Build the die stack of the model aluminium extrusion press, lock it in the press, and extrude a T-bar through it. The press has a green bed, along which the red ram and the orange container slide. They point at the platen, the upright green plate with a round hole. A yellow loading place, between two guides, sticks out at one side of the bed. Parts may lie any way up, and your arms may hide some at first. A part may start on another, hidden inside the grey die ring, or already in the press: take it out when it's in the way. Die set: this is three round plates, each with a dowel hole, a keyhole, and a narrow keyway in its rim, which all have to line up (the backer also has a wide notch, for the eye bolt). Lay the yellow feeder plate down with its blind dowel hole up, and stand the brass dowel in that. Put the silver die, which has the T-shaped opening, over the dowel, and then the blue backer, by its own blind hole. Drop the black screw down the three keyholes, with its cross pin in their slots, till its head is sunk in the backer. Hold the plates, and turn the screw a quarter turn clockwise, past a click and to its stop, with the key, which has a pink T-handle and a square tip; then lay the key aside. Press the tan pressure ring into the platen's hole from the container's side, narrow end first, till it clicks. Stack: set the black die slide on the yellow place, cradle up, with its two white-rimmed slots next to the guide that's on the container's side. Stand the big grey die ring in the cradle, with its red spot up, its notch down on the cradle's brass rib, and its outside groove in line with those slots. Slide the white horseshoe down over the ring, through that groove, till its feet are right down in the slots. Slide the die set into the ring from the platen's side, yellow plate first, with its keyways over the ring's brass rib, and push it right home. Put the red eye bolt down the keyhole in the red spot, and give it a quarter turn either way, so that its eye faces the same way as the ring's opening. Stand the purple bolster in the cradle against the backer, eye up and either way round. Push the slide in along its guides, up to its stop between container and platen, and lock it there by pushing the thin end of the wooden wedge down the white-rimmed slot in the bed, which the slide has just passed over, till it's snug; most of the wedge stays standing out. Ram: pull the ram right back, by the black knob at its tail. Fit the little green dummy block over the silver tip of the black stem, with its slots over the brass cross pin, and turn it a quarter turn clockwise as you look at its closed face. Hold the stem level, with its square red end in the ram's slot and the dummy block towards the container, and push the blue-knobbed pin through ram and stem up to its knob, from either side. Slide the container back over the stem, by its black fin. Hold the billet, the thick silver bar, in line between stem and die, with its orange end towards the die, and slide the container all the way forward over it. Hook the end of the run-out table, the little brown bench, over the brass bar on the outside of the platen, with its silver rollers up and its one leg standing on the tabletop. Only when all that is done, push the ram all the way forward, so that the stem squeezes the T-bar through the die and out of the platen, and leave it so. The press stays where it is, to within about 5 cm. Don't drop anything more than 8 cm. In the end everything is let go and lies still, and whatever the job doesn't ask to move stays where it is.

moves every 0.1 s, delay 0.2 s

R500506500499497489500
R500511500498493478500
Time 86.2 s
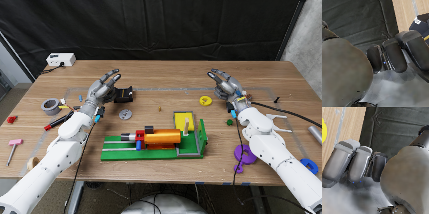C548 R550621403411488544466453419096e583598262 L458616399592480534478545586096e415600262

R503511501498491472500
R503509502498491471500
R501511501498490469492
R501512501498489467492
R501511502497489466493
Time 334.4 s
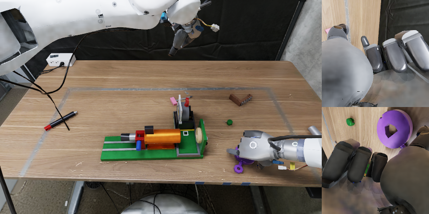C548 R574652327530587539580500439089e625554229 L510585395442576530547502588032e432531317

R504502512
R504503509e495516498
R503502505e494519494
R501500506
R503501508
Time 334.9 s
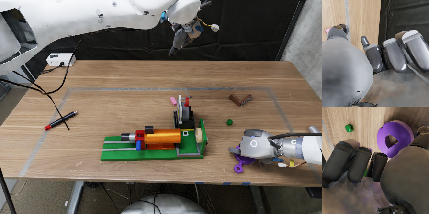C548 R577655330530587539580499440089e623561230 L510585395442576530547502588032e432531317

R504503507
R503503504e496510499
R501501502501500500474e496509497
R500499502501500500475
R500500501501500500491
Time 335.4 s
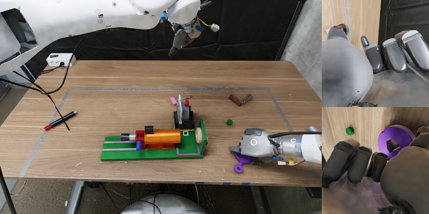C548 R578656332530587539580500440083e622565230 L510585395442576530547502588032e432531317

R500500501500500500495
R500500500500500500495
R500500500500500500495
R500500500500500500505
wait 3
R500493500
R500485500
R500474502500500501500
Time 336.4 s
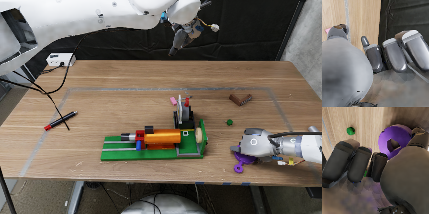C548 R578656333530587540579500439073e621566229 L510585395442576530547502588032e432531317

R500467503500501501500
R497459506498502503500e502496501
R493454507497503506500e501498505
R489450516497505511500
R486450519495507514500
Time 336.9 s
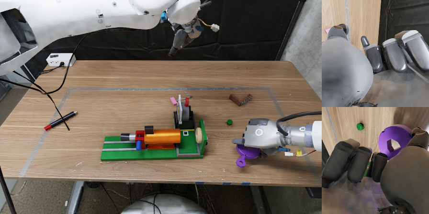C548 R576642332527590535578502437073e623563230 L510585395442576530547502588032e432531317

R484454523491509517500
R480457526490510520500e499499528
R479465529489512522500e495510527
R473468530488513525500
R472478531487514526500
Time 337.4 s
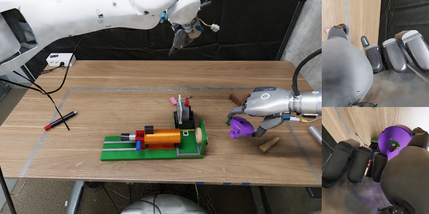C548 R565619341499598518564514425073e623561238 L510585395442576530547502588032e432531317

R471486530487514526500e486526519
R469495528486513527500e481534516
R466498527486513528500
R467508527486513528500
R466515525486513528500
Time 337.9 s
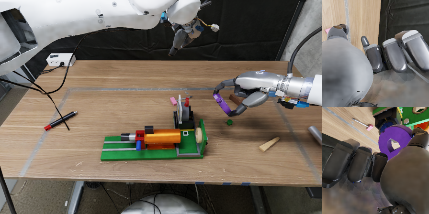C548 R550611354455589501535518408073e617572248 L510585395442576530547502588032e432531317

R468525523487512526500
R470530521488511524500
R476536517490509519500
R480539513492507515500
R485538510495505511500
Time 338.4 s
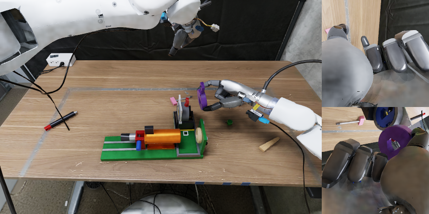C548 R536622366420561498508506401073e603589253 L510585395442576530547502588032e432531317

R488537509496504508500
R494521507498502504500
R497504504
R500495504
R500496502
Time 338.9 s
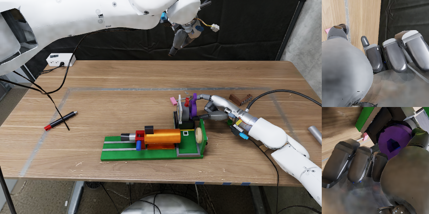C548 R531638369413549499501499400073e590596259 L510585395442576530547502588032e432531317

R500497502
R500498501
R500498501
hold
hold
hold
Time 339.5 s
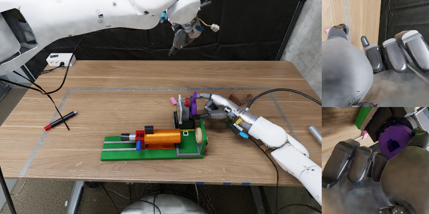C548 R531637370413549499501500400073e590596260 L510585395442576530547502588032e432531317

R498501500
R496503500501500499500
R495504499
R494504499501499499500
R496504499
R498502499
hold
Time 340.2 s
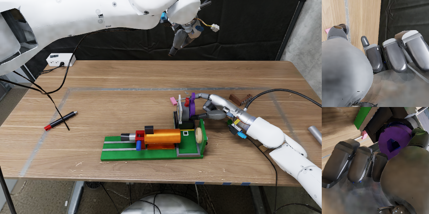C548 R530638370413549500501501400073e589596260 L510585395442576530547502588032e432531317

R499501499
R499502499
R499502499
hold
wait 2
R500502499
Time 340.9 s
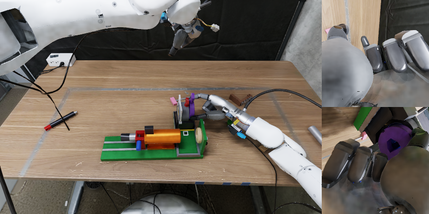C548 R529639370413550500501501400073e589596261 L510585395442576530547502588032e432531317

R500504499
R500504500
R500503500
R500503501
R500503500
R499503500
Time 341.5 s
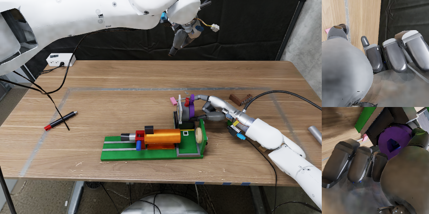C548 R529640370413550500501501400073e588596261 L510585395442576530547502588032e432531317

R500503500
R500504500
R500503501
R500502501
R500502501
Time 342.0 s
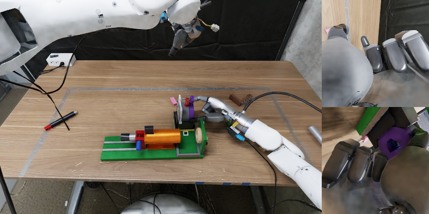C548 R529641369413549500501502400073e587596262 L510585395442576530547502588032e432531317

R500500500
hold
R501500499
hold
hold
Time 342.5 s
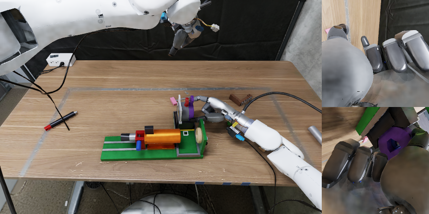C548 R529641369413549500501502400073e587596262 L510585395442576530547502588032e432531317

hold
hold
hold
hold
hold
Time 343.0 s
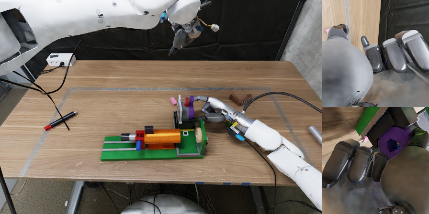C548 R529641369413549500501502400073e588596262 L510585395442576530547502588032e432532317

R501501500500500500522 L500517494493498493506
R501501500500500500522 L501535488486497487506
R500501500500500500510 L498548486483495484517
R499500500 L498551484482494482515
R510499501 L498554482481493481521
R520497501 L497556482481492481516
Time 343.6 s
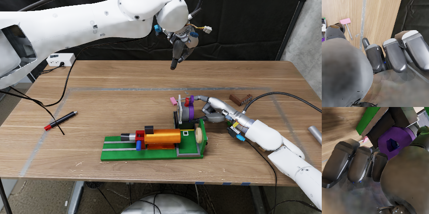C548 R529641369413549500501502400089e588596262 L512598390456589512545510589047e429539316

R529494508502499494500 L497558482482490481522
R532492514504499489500 L497559481482488481517
R534489513507497479488 L496556481483487483519
R533492506509496471488 L496553482485487485513
R534492497511495467487 L498548484487488486509
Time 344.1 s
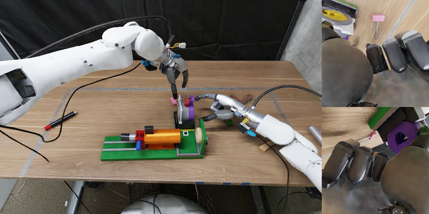C548 R539641371419559499504504400087e593592264 L513624381490597478537524590082e422557310

R533497488510494466493 L498545484488488487500
R533500482510494466492 L497528490493493493500
R532501480510494466494 L496514495497498499500
R530504475510494467492
R529505473509493467495
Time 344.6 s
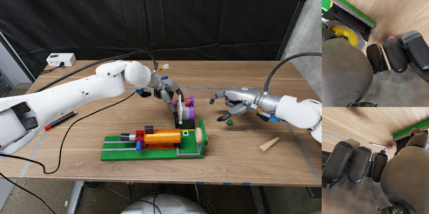C548 R556640368467594507519514403066e610581253 L513642375513591461528534590094e420570303

R529508468508493467492
R529509467509494466494
R528512462508494467491
R526515457507494468493
R524518454506494470489e504490467
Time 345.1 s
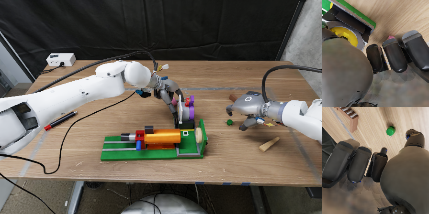C548 R573641357526594524537513408050e621567240 L512642375513591461528534590094e420570303

R521520451505494472492e500500464
R516521451503497480500
R511522453502498486500
R506515469500499493500e497504478
R500510483e497506487
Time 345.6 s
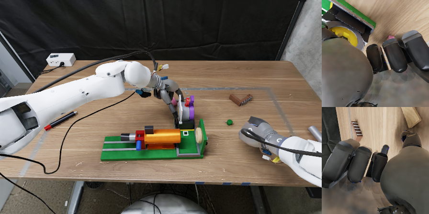C548 R585647339564567538549503413035e623562227 L513642375513591461528534590094e420570303

R500501498
hold
hold
hold
hold
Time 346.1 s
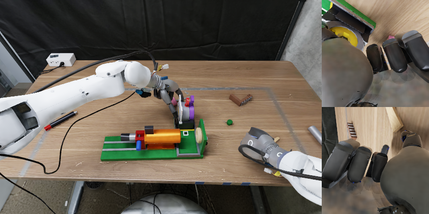C548 R586650333566565538550500413035e622562222 L513642375513591461528534590094e420570303

hold
L499497501495500502500
L499494501490501504500
L500493504493501503500
L501492504493500503500
L499494502489500504500
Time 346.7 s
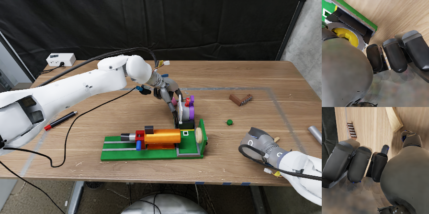C548 R586650333566565538549501413035e622562222 L512641374510588453528543586094e424567305

L501494503492501503500
L501493505492501503500
L499493502489501504500
L500494504493500503500
L502495503496500502500
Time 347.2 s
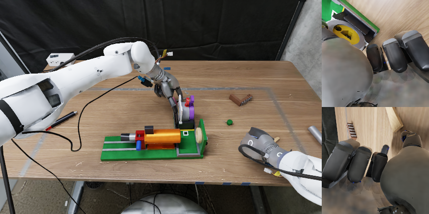C548 R586650333566565538549501413035e622562222 L511638375504579439526559577094e435561311

L500497499495500502500
L500498497497500501500
L501499497
L500501494
L498502492
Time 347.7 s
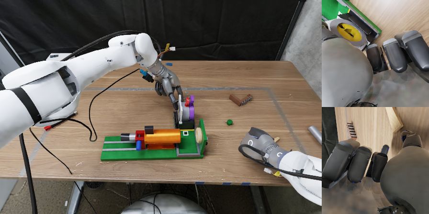C548 R586650333566565538549501413035e622562222 L512636375501574433524565572094e445557313

L498502494
L498502494
L499502492
L499503491
L499503491
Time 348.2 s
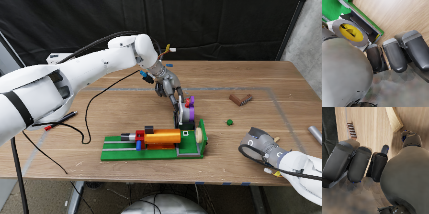C548 R586650333566565538549501413035e622562222 L512636372502574433524565572094e440559312

L499503491
L498503491
L498503491
L499503490
L499503491
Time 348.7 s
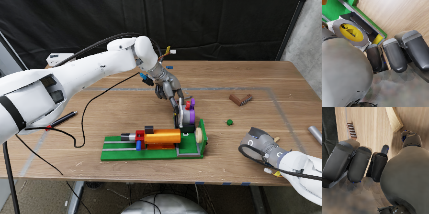C548 R586650333566565538549501413035e622562222 L512636369502574433524565572094e435561311

L499503491
L499503491
L499503491
L498503491
L498503490
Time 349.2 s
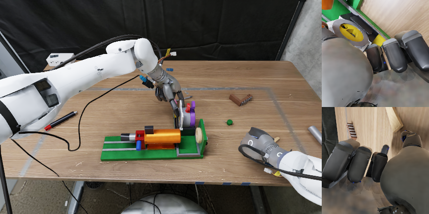C548 R586650333566565538549501413035e622562222 L512636366502574433524565572094e432562310

L499503491
L499503491
L499502490
L499502491
L499503491
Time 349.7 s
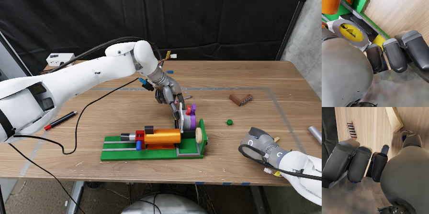C548 R586650333566565538549501413035e622562222 L512636363502574433524565572094e429563309

L499503491
L499503491
L499503490
L499502490
L499502491
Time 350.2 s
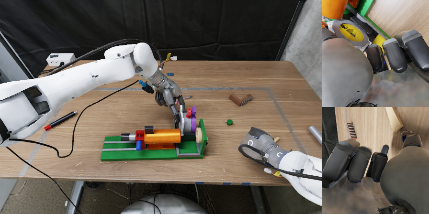C548 R586650333566565538549501413035e622562222 L512636359502574433524565572094e426564308

L498503491
L499503490
L499503491
L499502491
L499502490
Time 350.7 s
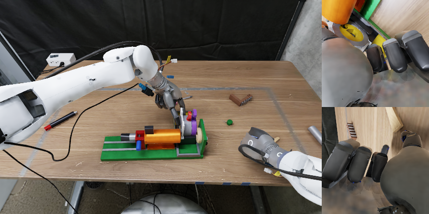C548 R586650333566565538549501413035e622562222 L512636356502574433524565572094e424565307

L499503491
L499503491
L499503490
L499503490
L499503490
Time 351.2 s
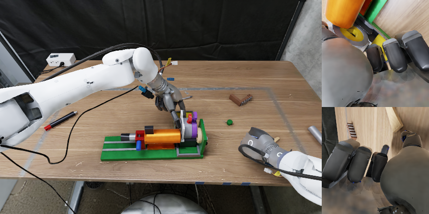C548 R586650333566565538549501413035e622562222 L512636353502574433524565572094e422566305

L498503490
L499502490
L499502490
L499503490
L499503491
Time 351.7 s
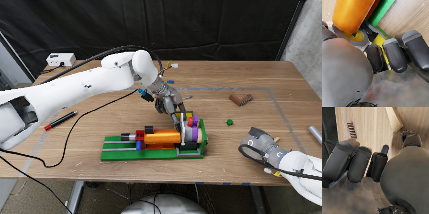C548 R586650333566565538549501413035e622562222 L512636350502574433524565572094e420567304

L499503491
L499503491
L499503492
L499502493
L499502493
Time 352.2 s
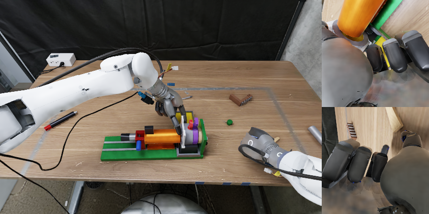C548 R586650333566565538549501413035e622562222 L512636347502574433524565572094e418568303

L499502493
L499503493
L499503494
L499503495
L499503496
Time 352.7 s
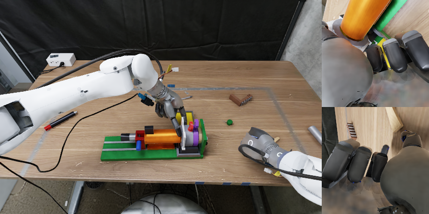C548 R586650333566565538549501413035e622562222 L512636345502574433524565572094e418568303

L499503496
L499503496
L499503496
L499502496
L499502496
L499502496
R508506504 L499501502
R514510508 L499500507
R513510506500501499500e495511496 L499499509
R509507505e494513495 L500492510
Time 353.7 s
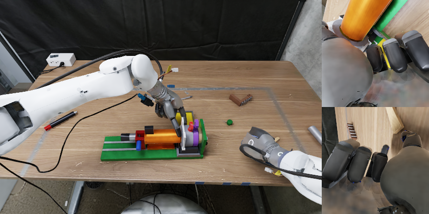C548 R588651334566565538550501413035e622563222 L512636345501574433524565572094e418568303

R506506504 L501488509
R506505505 L501487509
R505505503 L501489508
R503504502 L501492507
R503504502 L501495505
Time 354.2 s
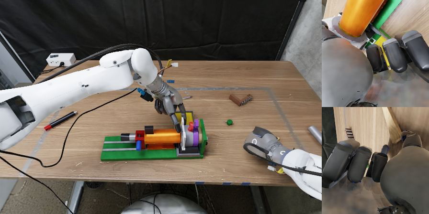C548 R592654336567564538549501413035e621566221 L512633348501573432524566571094e419567304

R504505502e497507498 L501497504
R505506502e496507497 L500498503
R504504503 L500498503
R502501503501501500477 L500498503
R499500500500500500477 L500498503
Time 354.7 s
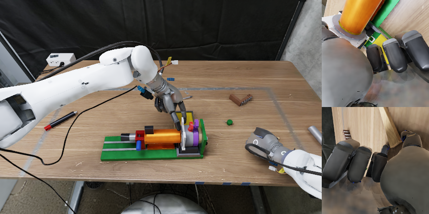C548 R594657337567564538549500413035e620568221 L512632349501573432524566571094e419566305

R498501499500500501494 L500498503
R498501499 L500499502
hold
hold
R500501499500500500506
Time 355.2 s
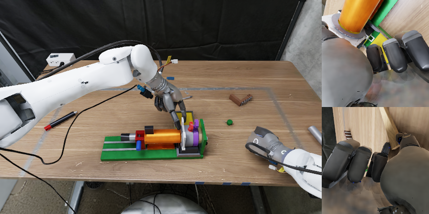C548 R595657338567564538549501413018e619569221 L512632349501574432524565572094e419566305

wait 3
R500495499
R500490499
R500481501
R501474503
R501481503
R501492502
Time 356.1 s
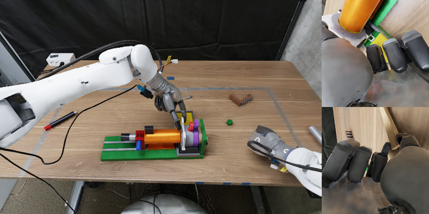C548 R594653337567565537548501412014e620567220 L512632349501574433524565572094e419566305

hold
R500498501
R500500500
hold
hold
hold
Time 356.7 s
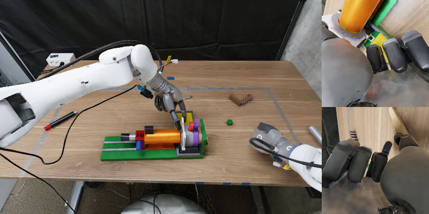C548 R594650337567564538548501412011e621565220 L512632349501574433524565572094e419566305

hold
R499500499500500500509
R499501498500499500509
R498502497499498500513
R499501497499498500510
R500501497500499500514e498503495
R499503497500499500510e497504495
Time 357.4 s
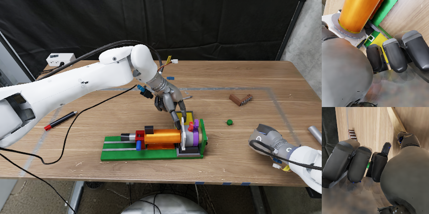C548 R594651336566565538550501413024e621564219 L512632349501574433524565572094e419566305

R499506497499500501506
R500507499
R500505500
R500505500
R500506501
